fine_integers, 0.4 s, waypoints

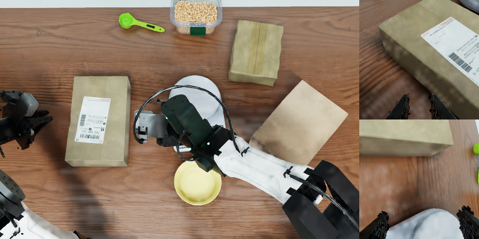R 345 97 120, 56 52 -65, 80 -14 58, 54. L 350 389 103, 55 -63 -55, -73 -68 4, 15. Camera 39 34 921, 35 2 -94, 0 -100 -2
34536,9733,12021,19400,20307,12965,5391,34998,38900,10345,22588,-9593,11854,1526

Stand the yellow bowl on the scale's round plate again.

27030,65,13255,25546,17082,11606,4938,33578,39131,13115,22267,-9335,12789,4802
